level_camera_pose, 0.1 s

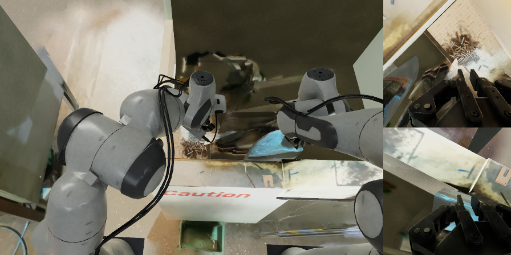R 386 955 402, 12 97 -20, -91 2 -42, 21. L 25 1043 515, 0 100 -1, -73 0 69, 18. Camera 1321, -1 90 44, 100 1 0
R596739350512597480409502458021 L506761379500600499427500569018

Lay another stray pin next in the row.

R596739350512597480409502458022 L504780399495600497441500581018
